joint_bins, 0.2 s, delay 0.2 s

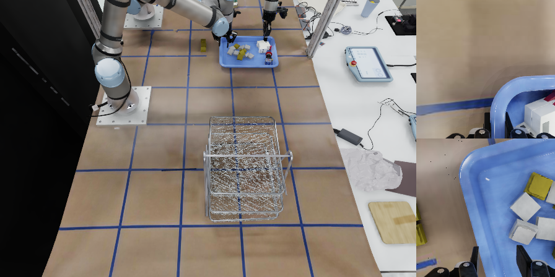R joints 113 -63 100 -131 -86 -52, 515 8 72, 1 8 -100, 96 -27 -1, 44. L joints -94 -142 -64 -63 75 -3, 775 122 20, -1 -26 -96, -2 -96 26, 16. Camera 430 -1127 988, 0 49 -87, 100 0 -1

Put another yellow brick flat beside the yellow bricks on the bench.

127 129 126 129 128 127 131 128 128 128 128 128 128 1
